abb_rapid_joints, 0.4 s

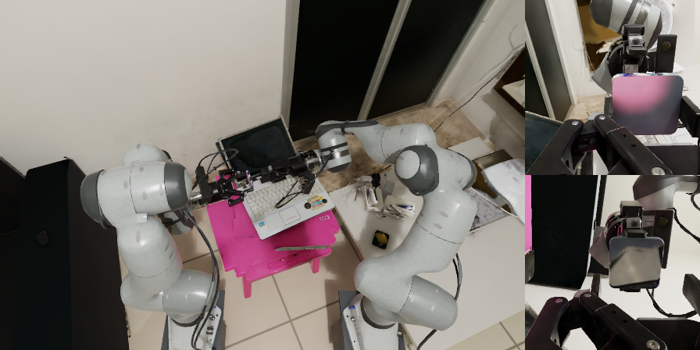R joints -27 41 44 -120 67 107 -63, 439 74 369, -33 94 1, -14 -6 99, 81. L joints -3 10 14 -155 -100 90 -5, 420 120 366, 34 -94 0, -93 -33 -15, 65. Camera -190 40 1388, 53 3 -85, 1 -100 -2
T_ROB_R: MoveAbsJ [-26.7,40.9,43.6,-119.8,66.9,107.5,-63.1], vmax, fine, tool0;
T_ROB_R: g_MoveTo 80.7;
T_ROB_L: MoveAbsJ [-3.2,10.3,13.8,-155.3,-99.9,89.7,-5.4], vmax, fine, tool0;
T_ROB_L: g_MoveTo 64.8;

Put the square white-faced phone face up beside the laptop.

T_ROB_R: MoveAbsJ [-24.2,40.9,45.4,-121.1,70.3,111.2,-64.4], vmax, fine, tool0;
T_ROB_R: g_MoveTo 80.0;
T_ROB_L: g_MoveTo 24.1;
